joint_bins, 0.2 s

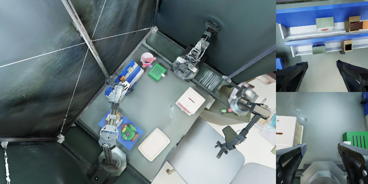R joints 4 -67 51 -3 70 6, -4 -309 227, -1 57 -82, 100 -1 -1, 61. L joints 30 26 -19 1 77 -56, 243 35 142, 6 -7 -100, -10 -99 7, 61. Camera -40 195 1511, 14 -17 -97, -78 -62 -1

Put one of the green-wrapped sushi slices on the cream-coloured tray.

128 128 128 128 128 128 255 132 137 115 125 142 123 255
